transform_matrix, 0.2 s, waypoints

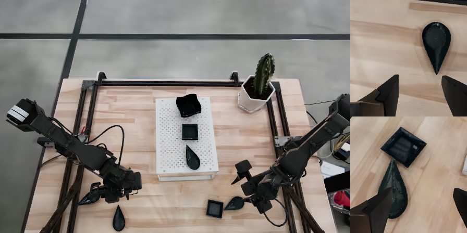R -167 -216 86, -18 57 -80, 91 41 9, 61. L -196 230 87, -47 -15 -87, -19 98 -6, 40. Camera -305 24 1040, 43 0 -90, 1 -100 0
right matrix: -0.376 0.909 -0.182 -0.167 0.712 0.408 0.571 -0.216 0.593 0.085 -0.800 0.086; gripper: 0.061
left matrix: -0.860 -0.188 -0.475 -0.196 -0.134 0.980 -0.145 0.230 0.493 -0.061 -0.868 0.087; gripper: 0.040

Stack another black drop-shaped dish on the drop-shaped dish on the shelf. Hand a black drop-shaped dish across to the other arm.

right matrix: -0.434 0.871 -0.229 -0.170 0.693 0.485 0.533 -0.222 0.576 0.072 -0.815 0.079; gripper: 0.062
left matrix: -0.860 -0.164 -0.483 -0.199 -0.122 0.985 -0.118 0.235 0.495 -0.043 -0.868 0.082
